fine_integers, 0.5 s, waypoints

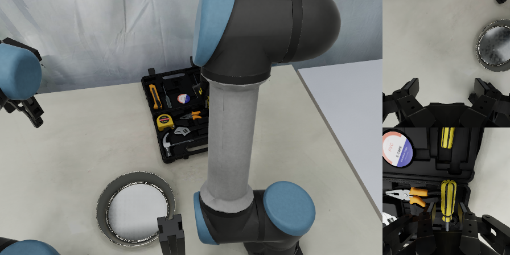R 502 -253 70, -17 -2 -98, 13 -99 0, 37. L 328 272 336, -3 1 -100, -68 -73 1, 85. Camera -200 -3 883, 59 -15 -80, -23 -97 1
50237,-25280,7016,31140,1976,-2764,3672,32803,27211,33617,29243,-11451,-423,8489

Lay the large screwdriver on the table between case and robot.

49940,-25414,5534,31185,1681,-2770,3683,32801,27212,33614,29244,-11451,-424,8489
